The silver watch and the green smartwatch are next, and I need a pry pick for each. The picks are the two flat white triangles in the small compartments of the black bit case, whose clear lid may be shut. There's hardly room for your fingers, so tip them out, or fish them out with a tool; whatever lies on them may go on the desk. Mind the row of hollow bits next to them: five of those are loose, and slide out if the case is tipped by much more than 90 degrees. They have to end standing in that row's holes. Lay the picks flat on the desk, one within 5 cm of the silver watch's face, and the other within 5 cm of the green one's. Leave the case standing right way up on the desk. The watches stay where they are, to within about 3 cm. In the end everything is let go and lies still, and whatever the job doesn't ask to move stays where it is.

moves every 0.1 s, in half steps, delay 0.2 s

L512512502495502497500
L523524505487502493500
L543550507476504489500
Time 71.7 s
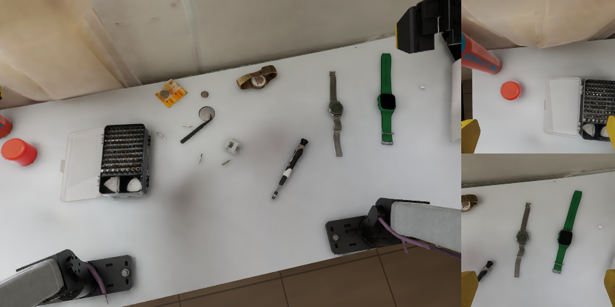C573 R583598329494588546599499515095 L405599302492587548599501514094

L558570508464502484500
L576594500450500483500
L588606492440498483500
L596616479435496490500
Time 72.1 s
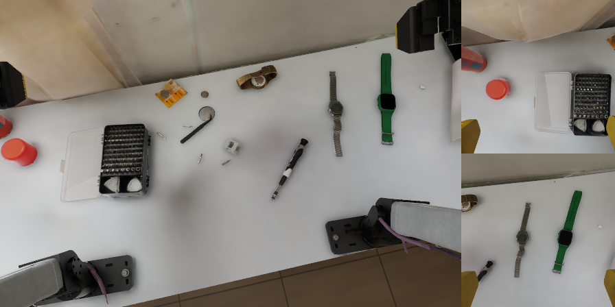C573 R583598329494588546599499515095 L414607306500593537600497508094

L598618470431494498500
L597616457429492510500
L592612450428492520500
L581608443433494529500
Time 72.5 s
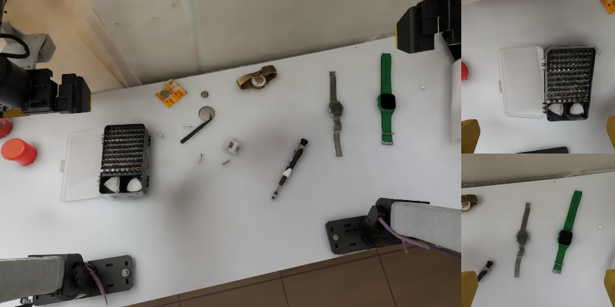C573 R583598329494588546599499515095 L432626306504600505600495504094

L572602441438494534500
L542590447445492529500
L517582459452490525500
L495560466460488516500
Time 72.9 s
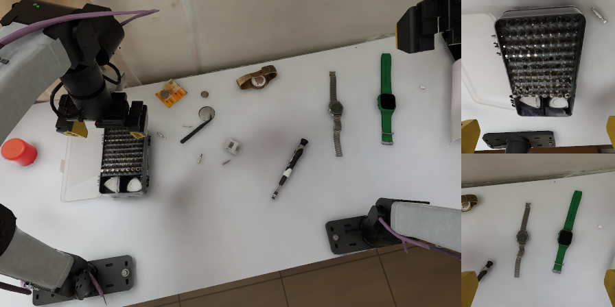C573 R583598329494588546599499515095 L448645301492597475600508499094

L487542475467488511500
L488518477478492508500
L490504480485492505500
L492496480487494503500
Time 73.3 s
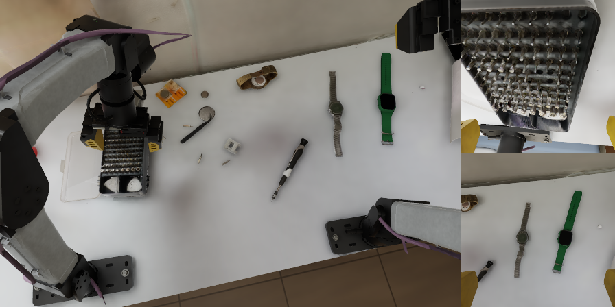C573 R583598329494588546599499515095 L448654299487592462599514501094

L492494480487494503500
L490494478487494503500
L490494478487494505500
L490494478487496505500
L494494480489498504500
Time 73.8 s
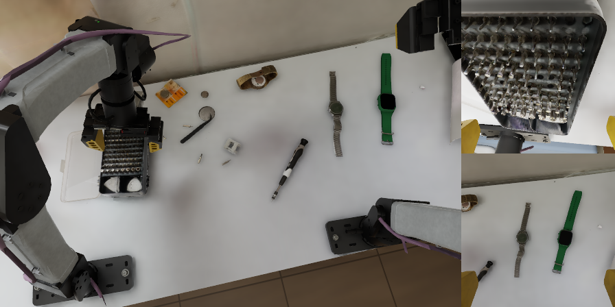C573 R583598329494588546599499515095 L448654299488592462599514503094

L495496485491500502500
L498496491
L499498496
hold
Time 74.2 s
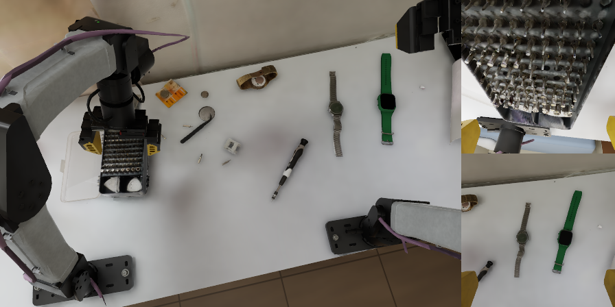C573 R583598329494588546599499515095 L447653297487589457599516503094

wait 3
L493518503502498500500
L489534504502496500500
L481538504
L478534510
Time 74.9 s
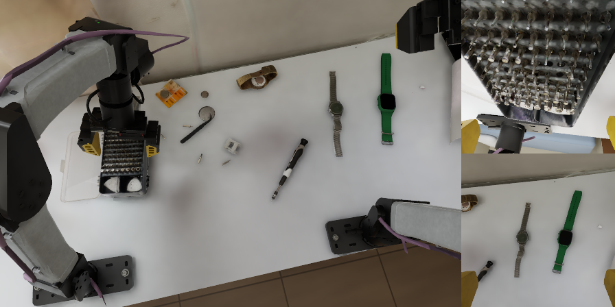C573 R583598329494588546599499515095 L446654296487588455599517504094

L479524514507500495500
L481518514508502493500
L485516513509504488500
L492516511508504481500
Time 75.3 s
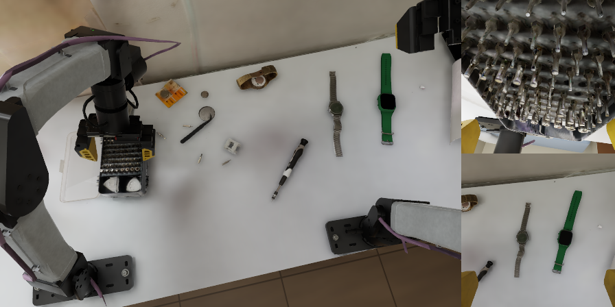C573 R583598329494588546599499515095 L443658295489588454599515507094

L496516511509504477500
L499512512511506476500
L501514513513506478500
L503516513512506482500
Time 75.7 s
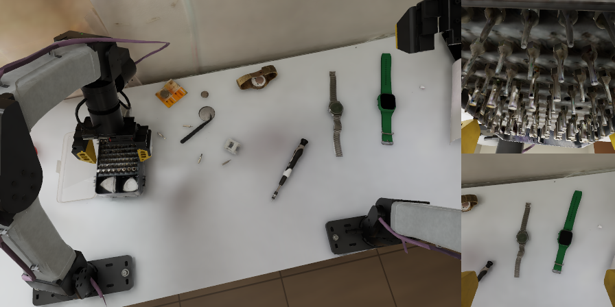C573 R583598329494588546599499515095 L442661295498588453599507508094

L505510515513506488500
L505504517514506493500
L503502517513506495466
L503502517513506495466
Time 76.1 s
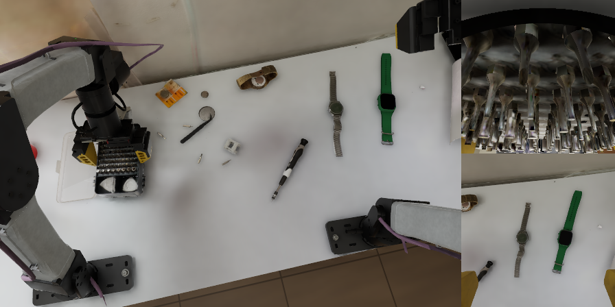C573 R583598329494588546599499515095 L442663295502588452600502508094

L503502517513506495468
L503502517513506495468
L503502517513504495468
L503486515511504496490
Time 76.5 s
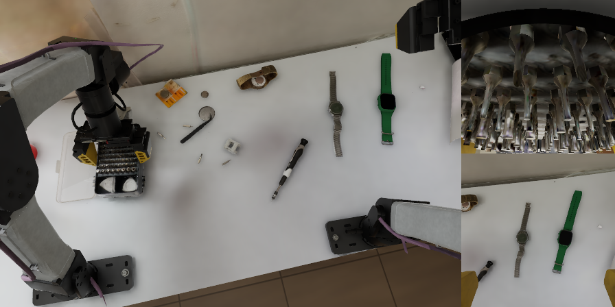C573 R583598329494588546599499515095 L442663295502588453600501507093

L506470511509502498490
L507450514519502498490
L507430514529500500490
L506422509536500502490
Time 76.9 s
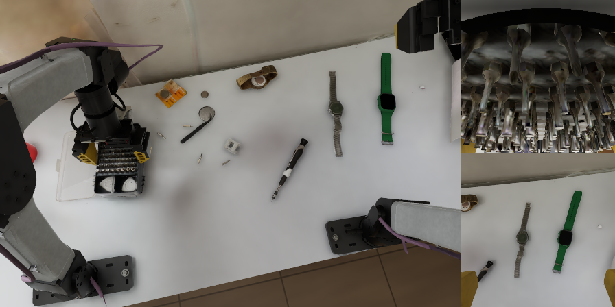C573 R583598329494588546599499515095 L442663296503590456600499505093

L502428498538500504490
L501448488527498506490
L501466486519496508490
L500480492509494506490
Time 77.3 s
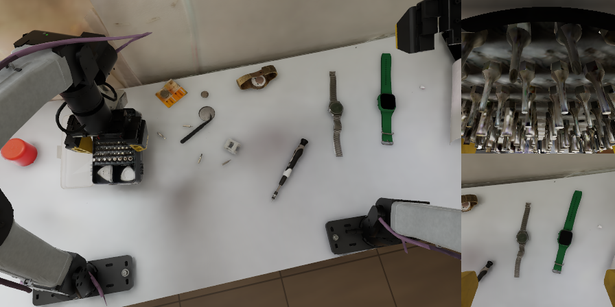C573 R583598329494588546599499515095 L443653298505597478600496503092

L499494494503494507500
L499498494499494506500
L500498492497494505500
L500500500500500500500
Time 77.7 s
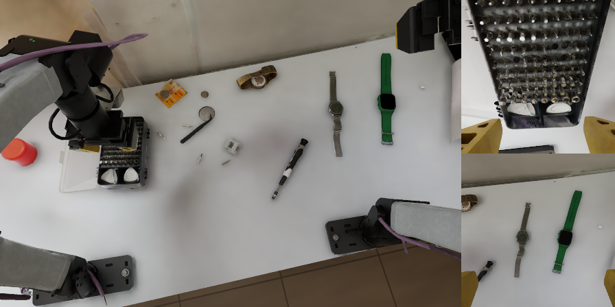C573 R583598329494588546599499515095 L443651298504599483600496503060

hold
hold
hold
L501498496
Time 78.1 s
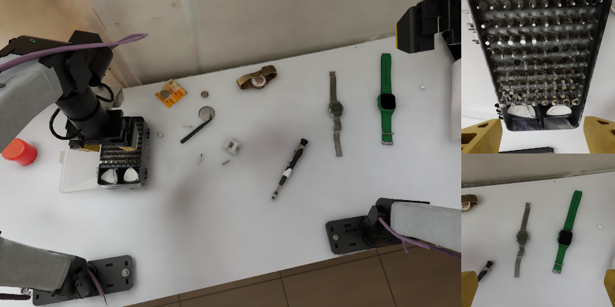C573 R583598329494588546599499515095 L443651299504599484600496503060

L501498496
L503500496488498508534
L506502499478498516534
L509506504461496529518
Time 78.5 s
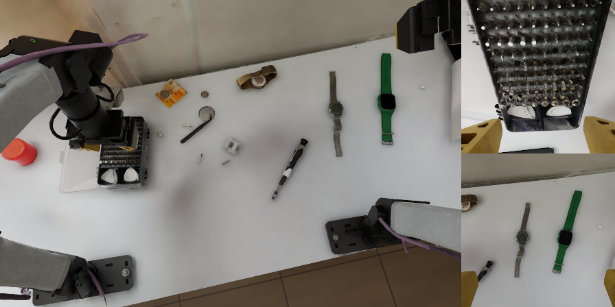C573 R583598329494588546599499515095 L443651299504599484600497503076

L511510506449494538500
L503522496454492535500
L493528484463492529500
L483530476476492519500
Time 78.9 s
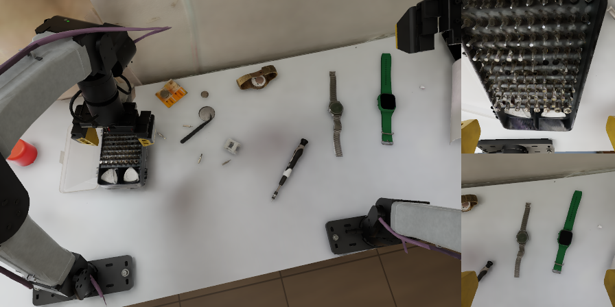C573 R583598329494588546599499515095 L447654303492594467600509501094

L481532484485492511500
L474528488490494508500
L465526491492494507500
L468522497494494499500
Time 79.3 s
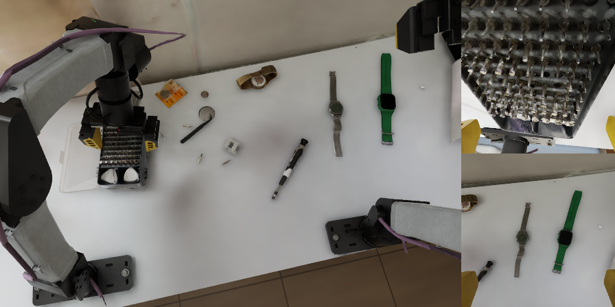C573 R583598329494588546599499515095 L445657300488591460599514501094

L474520499495496493500
L484518499497500487500
L491518496495500483500
L493518496498500481500
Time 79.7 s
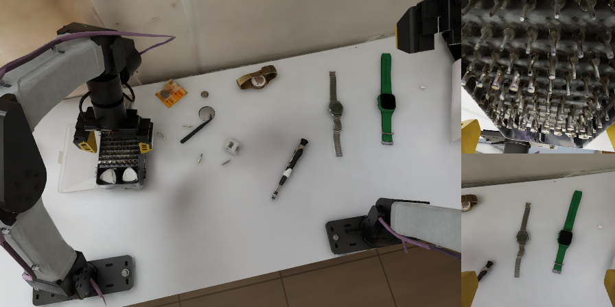C573 R583598329494588546599499515095 L442660300491591459599511504094

L495516497498500479500
L496518497499500484500
L498518500501500488500
L498514500500500492500
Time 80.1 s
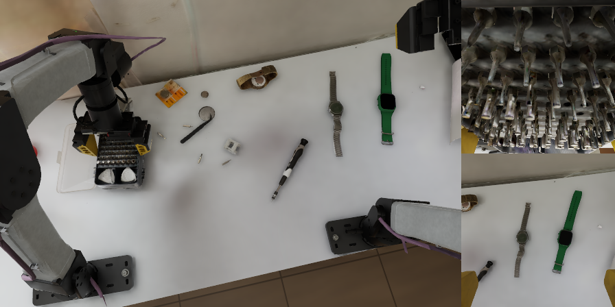C573 R583598329494588546599499515095 L441663300500591458600501504094

L498510502
L495510503500500498466
L495510503500500498466
L495510503500498498469
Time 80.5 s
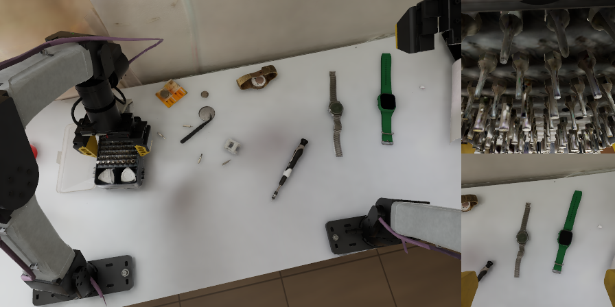C573 R583598329494588546599499515095 L441663299502591458600499503092

L495510503500498498469
L497510504500500498469
L498494500
L500478498500500500490
L502460500510500500490
L504440503520500502490
L504432503532500503490
L500430498538500504490
L499446494532498505490
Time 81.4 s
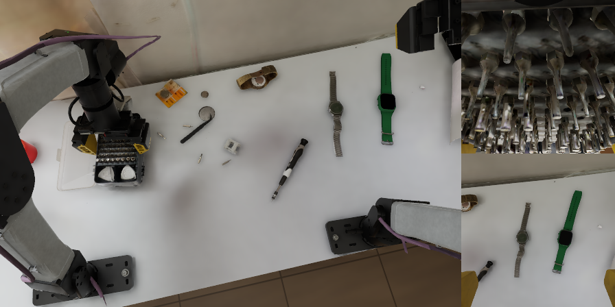C573 R583598329494588546599499515095 L442659301503594466600498503092

L499462496526498503490
L500478502516496503490
L499484504509496504490
L501486504505496503490
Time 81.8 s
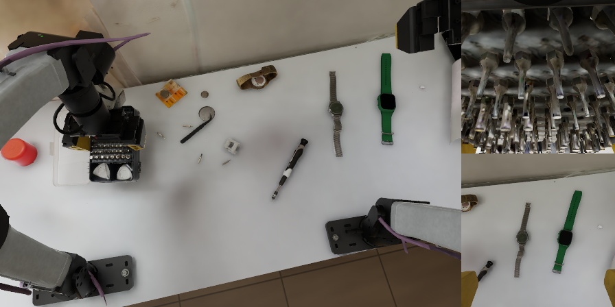C573 R583598329494588546599499515095 L441653300503598480600497502092

L502486502505498503490
L502486500504498503490
L502486500
L500486500
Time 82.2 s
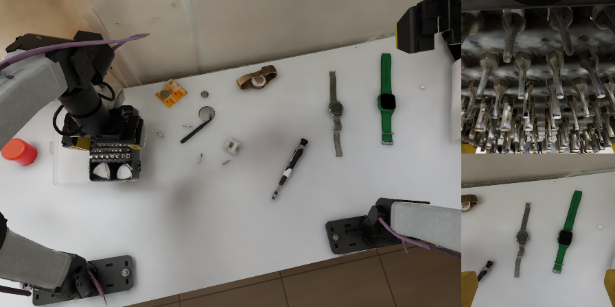C573 R583598329494588546599499515095 L442653300502598481600498502092

L498486500
L498488500
L500492500
L500496500
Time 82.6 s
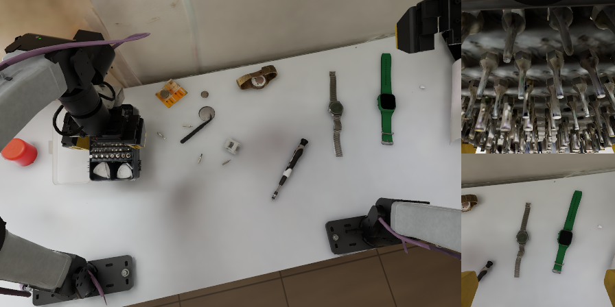C573 R583598329494588546599499515095 L442652300502598483600499503092

L502496502
L501498504
hold
hold
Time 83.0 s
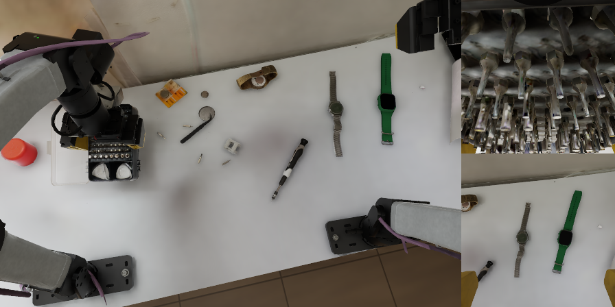C573 R583598329494588546599499515095 L442651300502598482600499503092

hold
hold
L503496507510502512490
L507488514522504523490
L532474523541512531490
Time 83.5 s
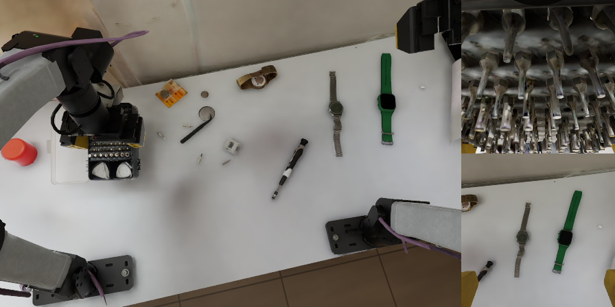C573 R583598329494588546599499515095 L442651300500599483600500503092

L552460533557516532490
L575456532570518529490
L588460529575518524490
L596466520581516513490
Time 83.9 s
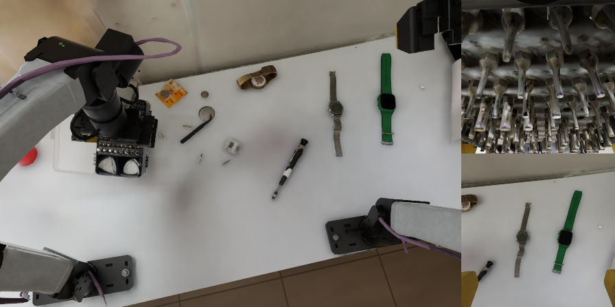C573 R583598329494588546599499515095 L452645302486599506598515491092

L603464515585514504490
L607460506588512490490
L613454499590510478490
L613454487589506464490
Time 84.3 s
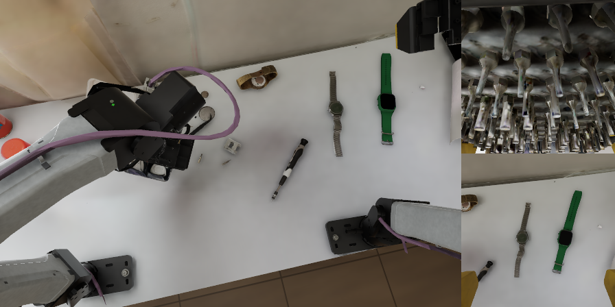C573 R583598329494588546599499515095 L469641297485591539595524479092

L611452476588504453490
L603456458580504441490
L597458447571504433490
L575472446559504435490
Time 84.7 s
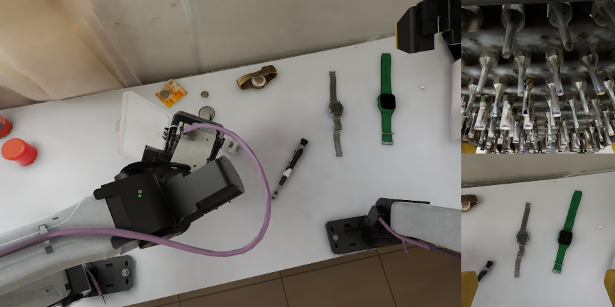C573 R583598329494588546599499515095 L486640285506573568594519471092

L560480449548502438490
L538490465534502454490
L523494478525500468490
L515484499520496474490
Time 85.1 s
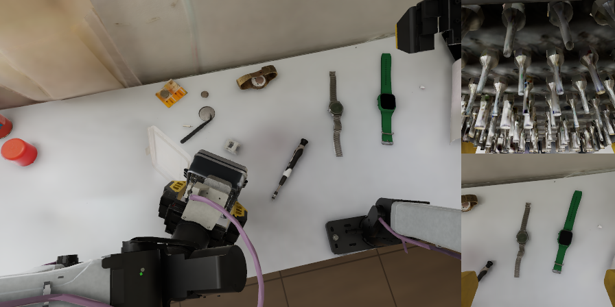C573 R583598329494588546599499515095 L495643271528558576592507461092

L510476510517492477490
L508472518517490479490
L508472518516490481490
L509474516516490481490
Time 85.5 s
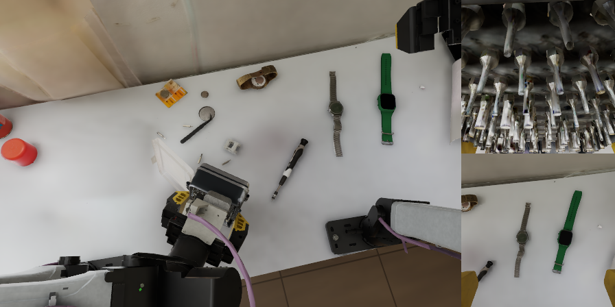C573 R583598329494588546599499515095 L496645270531556577591505460092

L507476516514490482490
L507478514513492484490
L508480512509494486490
L507484508506496489490
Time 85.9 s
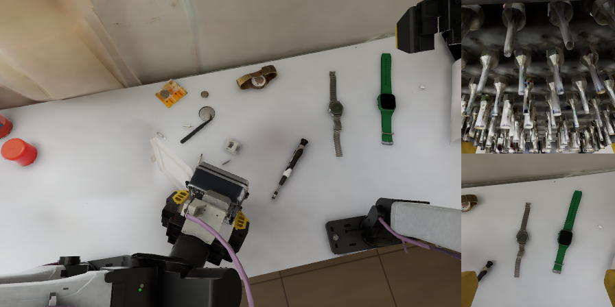C573 R583598329494588546599499515095 L496643271531552580592503462092

L505490505504498493490
L504494503
hold
hold
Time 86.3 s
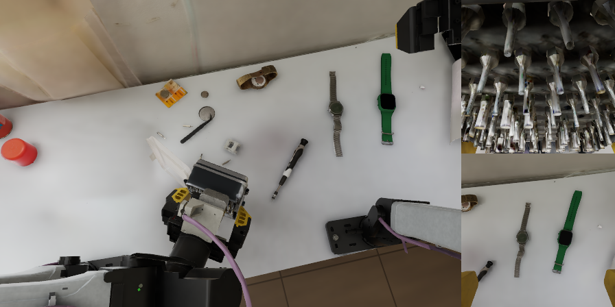C573 R583598329494588546599499515095 L497641272532547582593499464092

hold
hold
L500504498
L500504498
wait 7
L499516496506500499490
L496530491513500497490
L496536489520498494490
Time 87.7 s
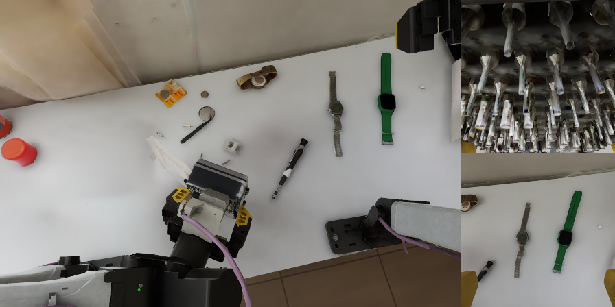C573 R583598329494588546599499515095 L497642272532547582593499464092

L500532492522496492490
L497510504519494488490
L491496514513492486490
L517486508511494488490
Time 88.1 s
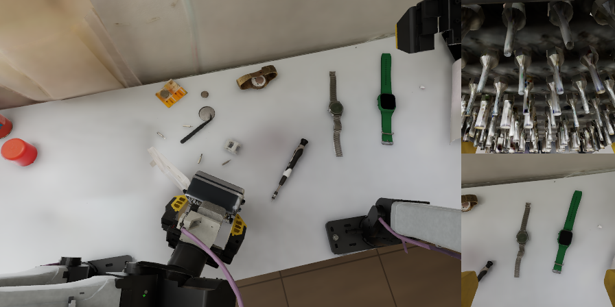C573 R583598329494588546599499515095 L495650269534542584592503462092

L544484493508496489490
L515482507506496491490
L474480525504494491490
L495480515504494489490
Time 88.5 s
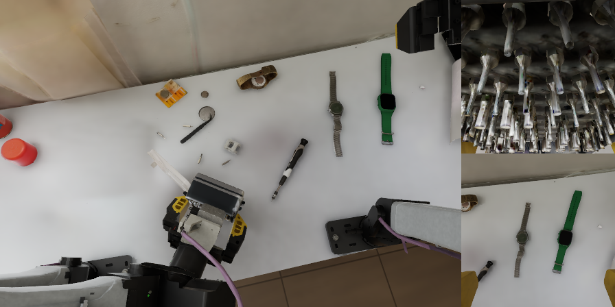C573 R583598329494588546599499515095 L497651269534540585592504462092

L536486495504498493490
L523494499503500496490
L482490517501498494490
L498484512502496490490
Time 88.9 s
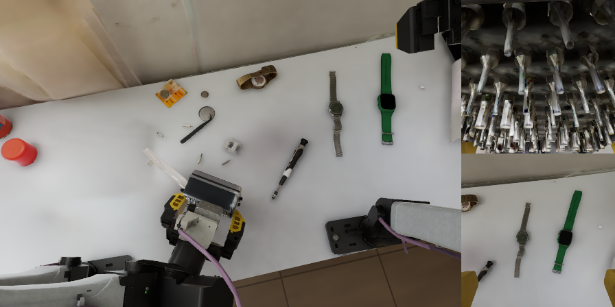C573 R583598329494588546599499515095 L497650270533538586593504462092

L536490493501498494490
L525494499
L482490517
L496486511500498492490
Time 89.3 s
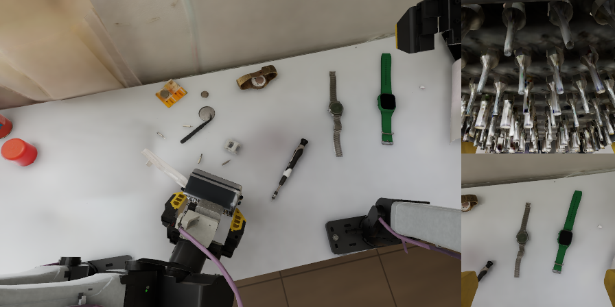C573 R583598329494588546599499515095 L498650270533538586593503463092

L536490493
L529494498
L484492517
L449490530500496492490
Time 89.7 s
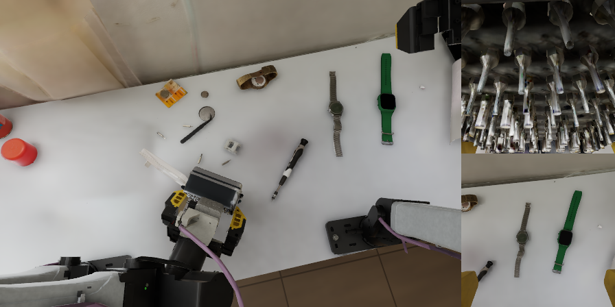C573 R583598329494588546599499515095 L498650271534538586593503463092

L446492532501496494490
L481494514
L504496503
L510496500499504496490
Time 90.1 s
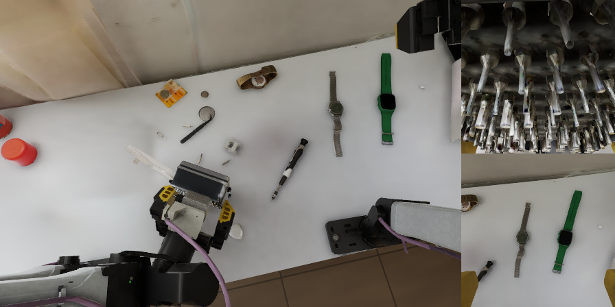C573 R583598329494588546599499515095 L489649276531536588594502466092

L510496500497504495490
L510496500497502495490
L508496500497502493490
L508494502499500494490
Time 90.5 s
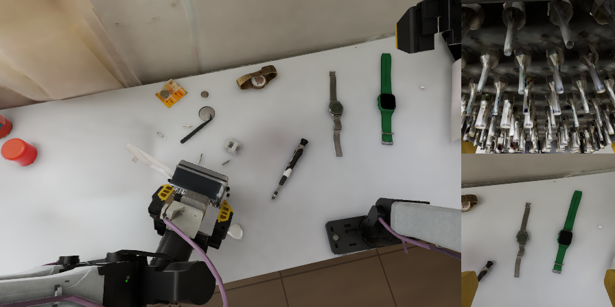C573 R583598329494588546599499515095 L489649276532537587594503465092

L506494501
L504496501
hold
hold
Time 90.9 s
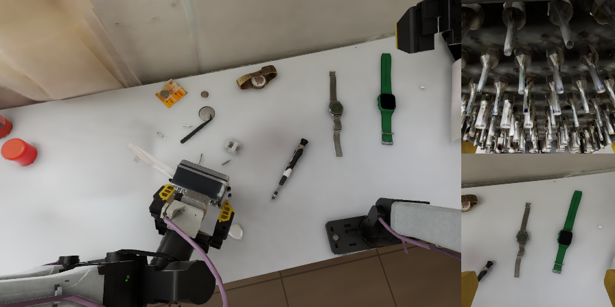C573 R583598329494588546599499515095 L490648276533536587593501464092

hold
hold
L502486511491500502490
L502474521485500505490
L500458537473500513490
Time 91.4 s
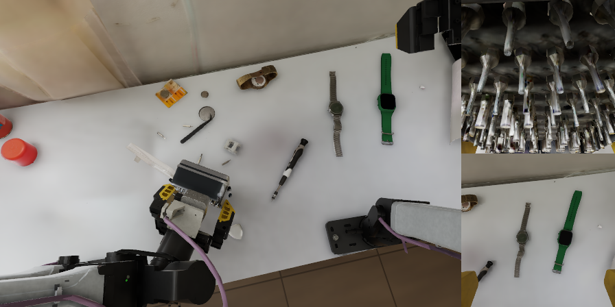C573 R583598329494588546599499515095 L490648276533537587593500465092

L499450545465502521490
L480472549455500538490
L459502549448500552490
L439536538440500561490
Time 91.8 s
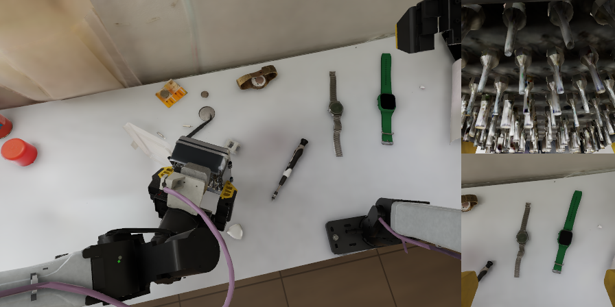C573 R583598329494588546599499515095 L490638286527548583596497471092

L424558529433500566490
L415564515427498558490
L410556508424496550490
L411550496422494539490
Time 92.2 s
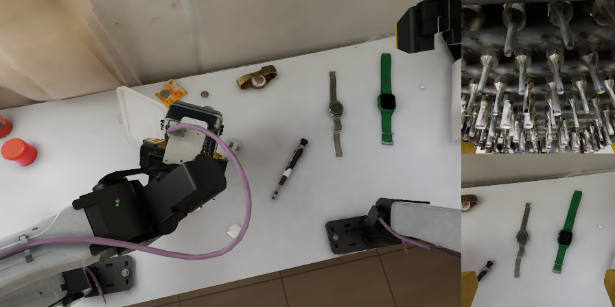C573 R583598329494588546599499515095 L481640297506573568596514477092

L411546487420492530490
L412546473418488522490
L414544464415486515490
L417540450412484508490
